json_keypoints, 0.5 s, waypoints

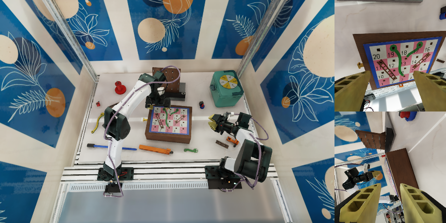R 271 -247 127, 54 79 -29, -33 -13 -94, 36. L 343 49 167, -2 -20 -98, -14 -97 20, 85. Camera -146 7 973, 50 0 -87, -2 -100 -1
{"right": {"points": [206.3, -341.6, 162.3, 280.4, -243.5, 153.2, 262.1, -250.7, 100.6]}, "left": {"points": [345.5, 73.1, 284.9, 335.5, -1.6, 177.9, 350.5, 99.7, 156.9]}}

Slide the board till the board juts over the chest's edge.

{"right": {"points": [216.6, -343.1, 176.3, 290.0, -244.0, 176.2, 281.6, -254.2, 120.7]}, "left": {"points": [348.1, 79.6, 264.5, 340.5, 12.8, 151.9, 350.1, 117.2, 138.9]}}
